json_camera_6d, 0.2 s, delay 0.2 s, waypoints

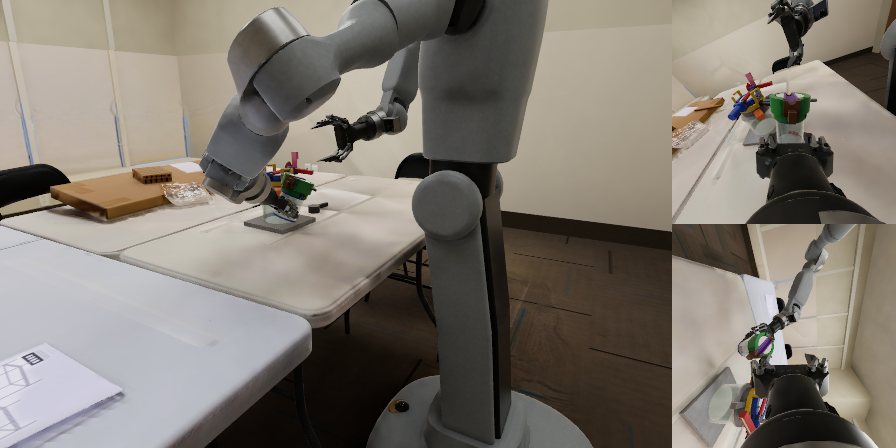R -52 -204 1118, -74 36 -57, -19 -92 -33, 82. L -124 -33 1101, 27 26 93, 84 41 -36, 61. Camera 371, 0 -96 -29
{"right": {"position": [-0.052, -0.204, 1.118], "rotation": [0.644, 0.137, -0.753, -0.191, -0.924, -0.332], "gripper": 0.082}, "left": {"position": [-0.124, -0.033, 1.101], "rotation": [0.473, -0.875, 0.105, 0.838, 0.410, -0.360], "gripper": 0.061}}

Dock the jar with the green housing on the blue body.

{"right": {"position": [-0.053, -0.203, 1.122], "rotation": [0.733, 0.259, -0.629, -0.035, -0.909, -0.415], "gripper": 0.081}, "left": {"position": [-0.121, -0.053, 1.100], "rotation": [0.619, -0.770, 0.155, 0.773, 0.562, -0.296], "gripper": 0.020}}
